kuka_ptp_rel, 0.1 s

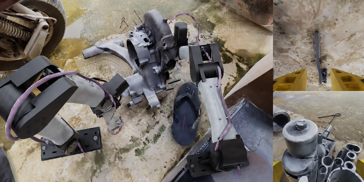R joints -4 182 124 29 -51 -24, 571 24 27, 34 89 -30, 93 -36 1, 94. L joints -54 94 21 -15 -8 106, 161 164 107, 12 9 -99, -61 79 -1, 30. Camera -35 12 899, 33 5 -94, 11 -99 -1

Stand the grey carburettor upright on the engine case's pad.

R: PTP_REL {A1 0.00, A2 -0.05, A3 -0.15, A4 0.25, A5 0.04, A6 0.04}
R: GRIP(94.4)
L: GRIP(30.8)
